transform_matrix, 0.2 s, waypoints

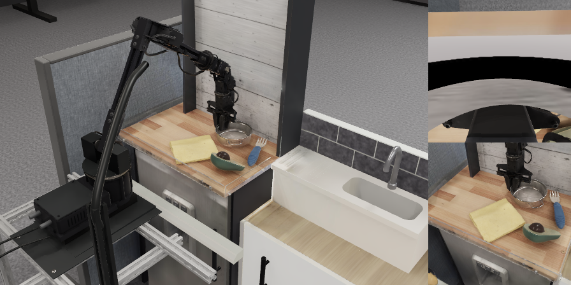R 384 33 27, 0 -1 -100, -2 -100 1, 6. Camera -454 -722 657, 63 58 -52, 68 -73 0
matrix: 1.000 -0.019 -0.002 0.384 -0.019 -1.000 -0.006 0.033 -0.002 0.006 -1.000 0.027; gripper: 0.006

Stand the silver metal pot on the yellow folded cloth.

matrix: 0.997 -0.078 -0.004 0.377 -0.078 -0.997 -0.002 0.035 -0.004 0.002 -1.000 0.062; gripper: 0.000
